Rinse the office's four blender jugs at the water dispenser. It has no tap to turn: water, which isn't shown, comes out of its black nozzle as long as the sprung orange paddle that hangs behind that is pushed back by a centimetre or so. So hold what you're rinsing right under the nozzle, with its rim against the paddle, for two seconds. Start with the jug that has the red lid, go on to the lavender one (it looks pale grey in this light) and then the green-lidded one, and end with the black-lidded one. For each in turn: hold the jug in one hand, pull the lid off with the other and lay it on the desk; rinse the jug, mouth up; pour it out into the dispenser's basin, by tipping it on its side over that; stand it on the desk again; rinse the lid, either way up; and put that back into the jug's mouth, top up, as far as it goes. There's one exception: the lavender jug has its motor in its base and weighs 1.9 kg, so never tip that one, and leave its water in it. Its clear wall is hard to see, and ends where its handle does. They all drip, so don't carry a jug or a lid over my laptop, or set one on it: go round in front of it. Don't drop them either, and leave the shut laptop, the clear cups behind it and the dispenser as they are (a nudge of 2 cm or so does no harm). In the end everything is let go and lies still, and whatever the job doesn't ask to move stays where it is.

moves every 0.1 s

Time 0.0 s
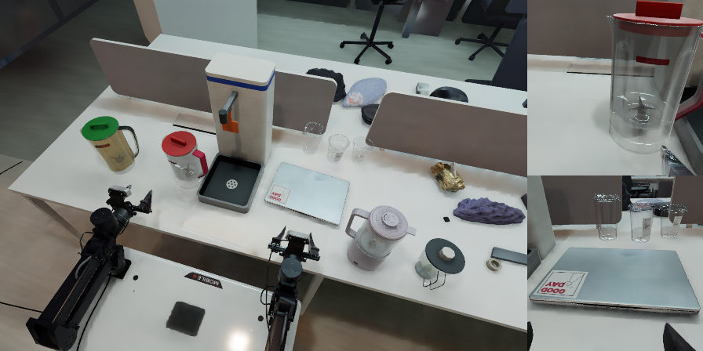C553 R534724362524510596597503475088 L390720402527507596596493473088

L519488505499503501460
L539476510497507502460
L542469512501506501461
L535473512504502500480
L532481511503501500492
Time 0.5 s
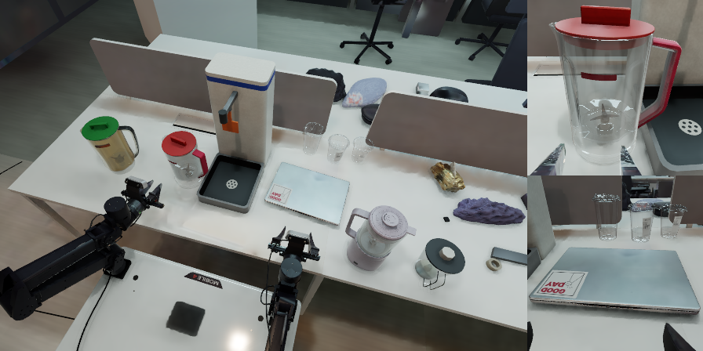C553 R534724362524510596597503475088 L407714405537513592593495463037

L521484507
L521484506503501499500
L528485507502502500500
L533485507502502500500
L522486506
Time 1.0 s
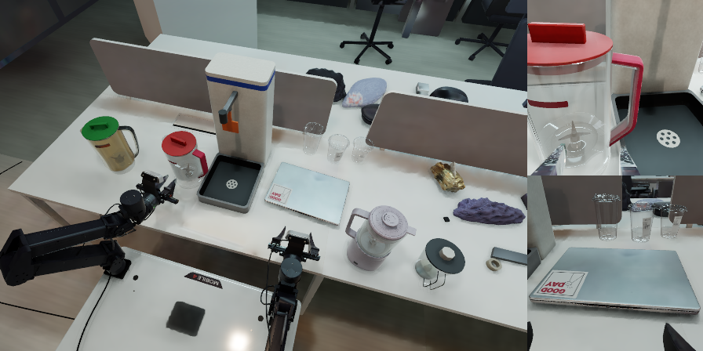C553 R534724362524510596597503475088 L420710407541513590591497459036

L517488505502500499500
L517490505
L517491504502501500500
L513492503
L511492503
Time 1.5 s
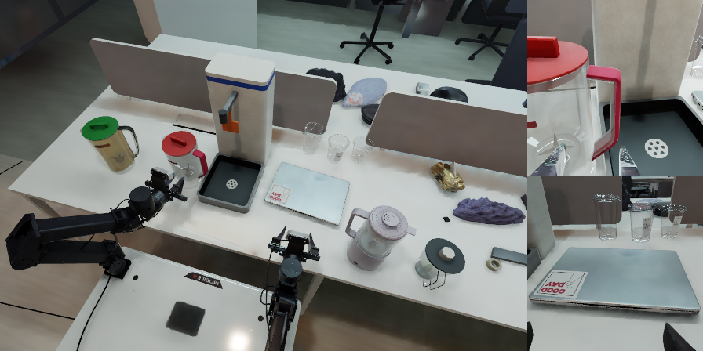C553 R534724362524510596597503475088 L428708409543513590590498457036

L509493502
L507493502
L506494502501500500500
L507494502
L508494502
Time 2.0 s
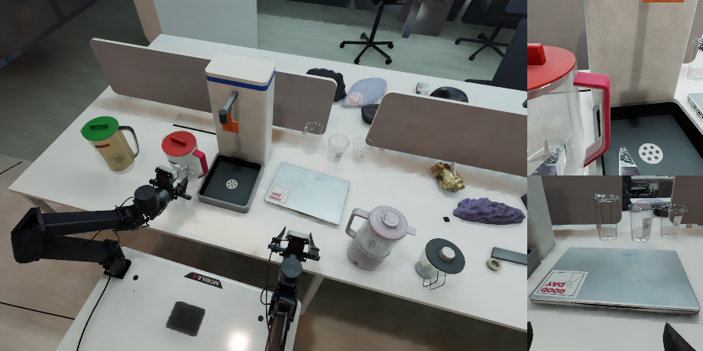C553 R534724362524510596597503475088 L432707409543513589590498457036

L505495502
L501495502
L499496501
L499496501
L499496501
L499496501
L499497501
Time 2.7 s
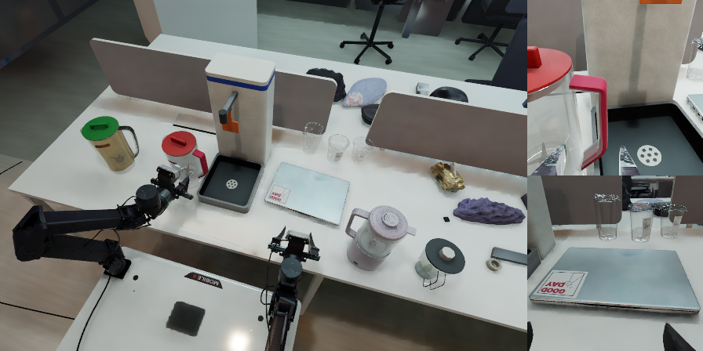C553 R534724362524510596597503475088 L433706410543512589590498457036

L500498500
hold
hold
hold
hold
L505508511502500499500
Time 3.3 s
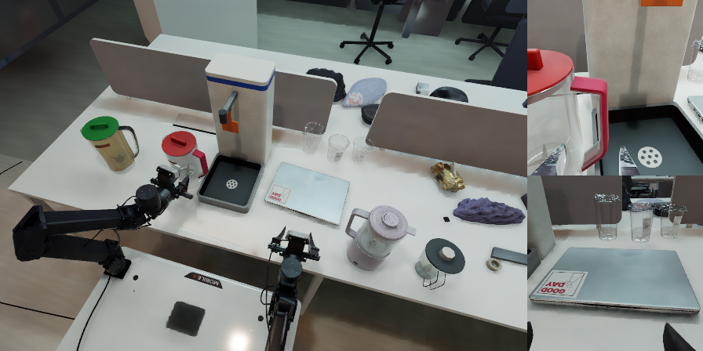C553 R534724362524510596597503475088 L433706410543511590590498457036

L510516522503500499500
L510517522503501499500
L511516522503501498500
L512517525504501498500
L511515521503500498500
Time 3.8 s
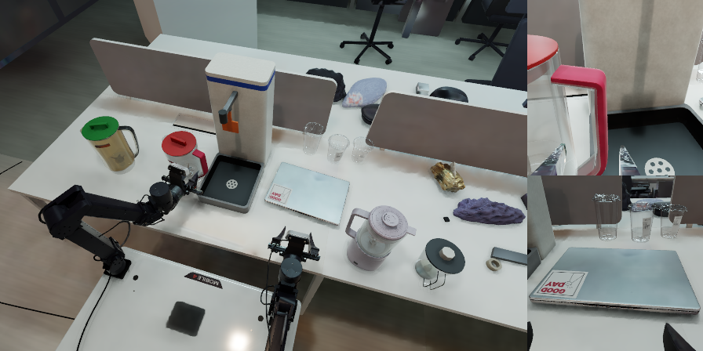C553 R534724362524510596597503475088 L438716421542508590591499458036

L510509520503501498500
L510507520503501498500
L509508519
L506505511
L505502509
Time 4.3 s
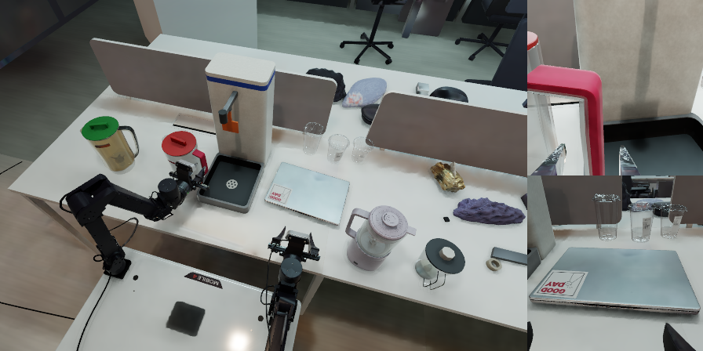C553 R534724362524510596597503475088 L442719429542505591591499458036

L505502510
L504502510
L503502508
L503503507
L503504505
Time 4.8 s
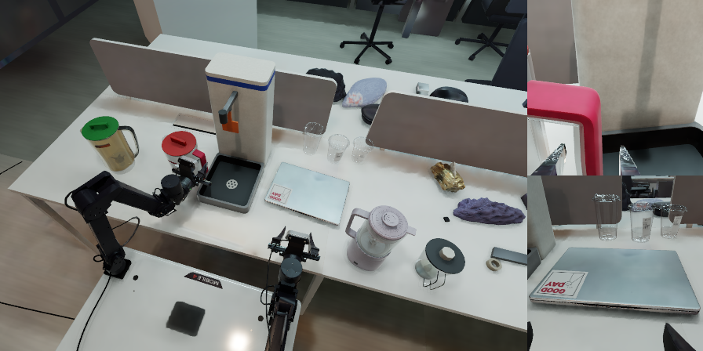C553 R534724362524510596597503475088 L444718434542503591591498458036

L503505505
L503505506
L502505505
L501505502
L501505501
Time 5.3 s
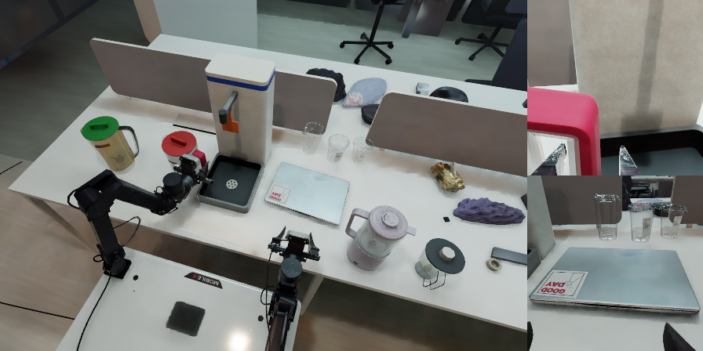C553 R534724362524510596597503475088 L445718436542503591591498458036

L501504501499500501464
L500504500499500501464
L500504500499500501478
L499505500499500501489
L500504500499500500489
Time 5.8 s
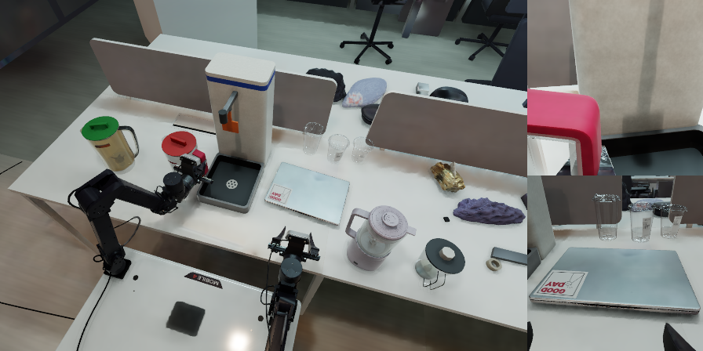C553 R534724362524510596597503475088 L445718436542503591591499458012

L500504499499500500489
L500504499
L499504500
L500503500
L500503500
L500503499
L500503499
L500503500
L499503500
L500503500
L500503500
L500502499
R489489504498492499500 L499484499
R478478508495484498500 L499465499
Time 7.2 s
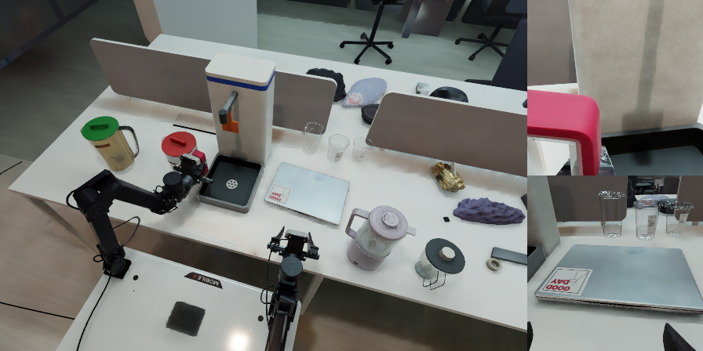C553 R532723363519513597598503481088 L445718436542507590591498458012

R469468510495479497500 L499452498501501500490
R469468510495478496500 L500440496505503499490
R470472509494478496500 L503437487509509497490
R470472509495478496500 L505437479512515495490
R480483505497486497500 L504451484512512495490
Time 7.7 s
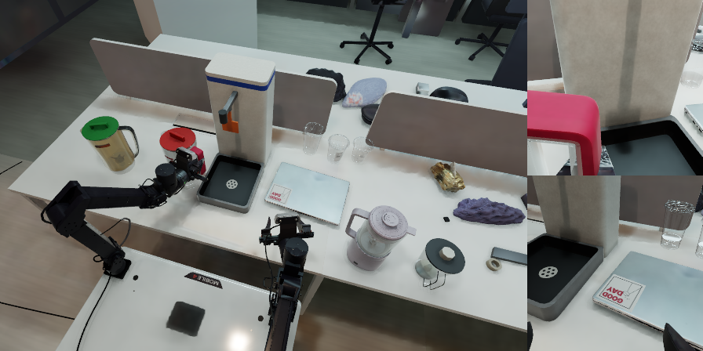C553 R519708367488521597599499513088 L446708429553515584585496447012

R481483506497486497500 L505459480511514496490
R477479508495482497500 L505460474512517496490
R472471509496478496500 L510457466513522495490
R471472508496477496500 L515456462514524494490
R472475508495477496500 L521459457513527493490
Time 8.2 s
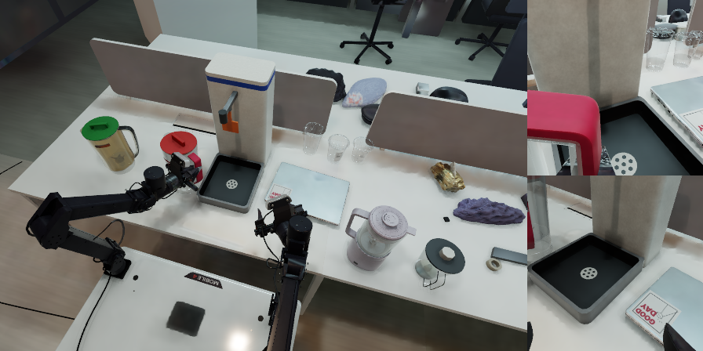C553 R509697372462529588591497540088 L444708419567518572574498433012

R473475508495477496500 L527461452513531491490
R482485504498485497500 L527461460512527490490
R482486504497485497500 L531461453510531489490
R479480506497482497500 L534460444510536488490
R483483504498486498500 L534460449509533487490
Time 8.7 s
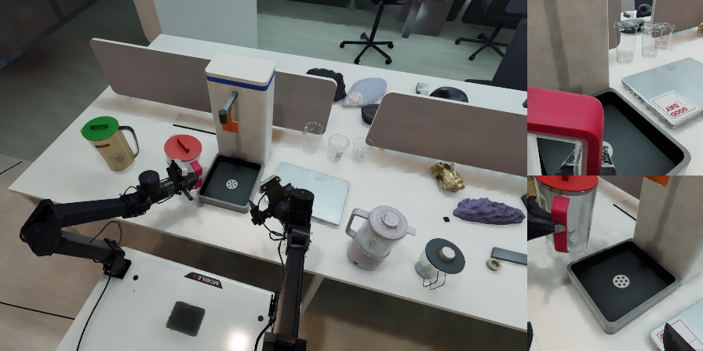C553 R500688377442536573578496563088 L447710409578518560561499421014

R482486502497485498500 L534459444509535487490
R478480504497482498500 L533459437509539487486
R483485502498485499500 L530459442509536487486
R482486501498485499500 L528459438509538488485
R477481503497481499500 L526460435508539488490
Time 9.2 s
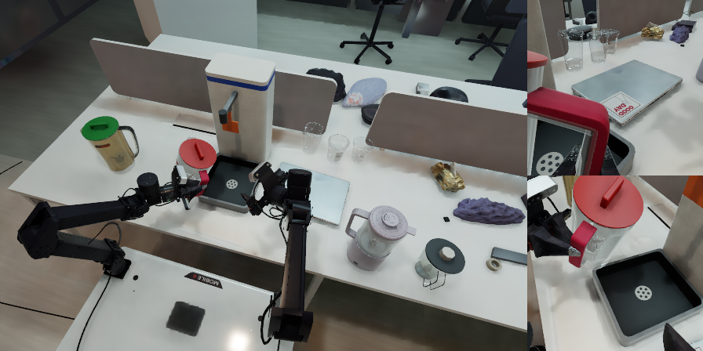C553 R492681380428540557561497579088 L454706394594512533533496406015

R471476505497477499500 L522465434508538490490
R470478503496476499500 L511476449506529494487
R481488499497485500500 L506481468506518495488
R483490498497486501500 L505483469506517495489
R482486499497486500500 L505484469506517495489
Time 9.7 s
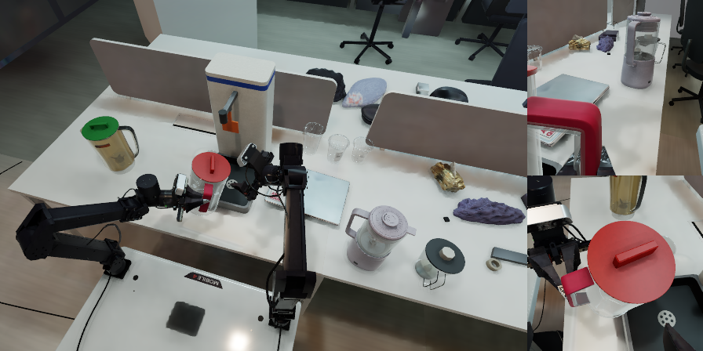C553 R482672384417543535538500592088 L459702377600508501502495400012

R480485500497485501500 L505484467506518495490
R487492496497490501500 L504484475506514495490
R494496494499495502500 L503483480506512495490
R498497494499497502500 L503483484506510495490
R498497496 L503483482506511494490
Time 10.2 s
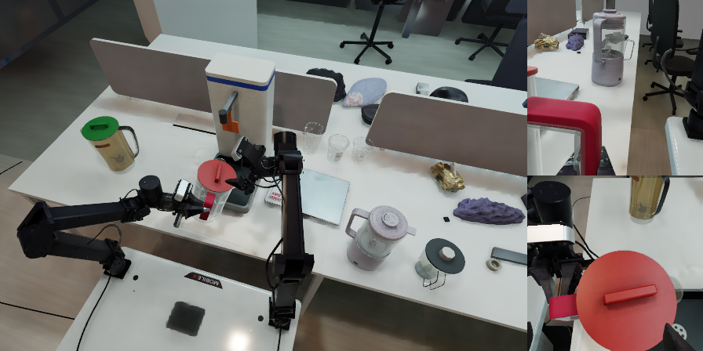C553 R479670385414544525529502596088 L460703369599508486486493401012

R498497496 L502483482507511494490
R498498496 L502481487508508493490
R499498497 L502477491511506491490
R500498498 L503470491514506488490
L503468491514507487490
